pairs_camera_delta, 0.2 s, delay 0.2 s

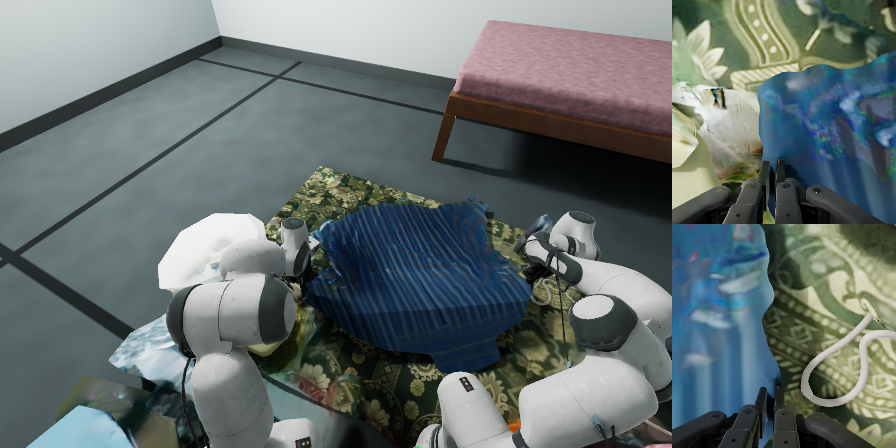R 760 219 1169, 3 69 73, 100 0 -4, 10. L -131 237 1177, 0 69 73, 99 -9 7, 9. Camera 1128, -1 -66 -75

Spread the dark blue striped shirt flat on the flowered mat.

R: position x=-1 y=+7 z=+6 rotation rx=+2.2 ry=-0.1 rz=+0.0 grip=-10 | L: position x=-1 y=+6 z=+4 rotation rx=+2.3 ry=-0.1 rz=+0.0 grip=-9
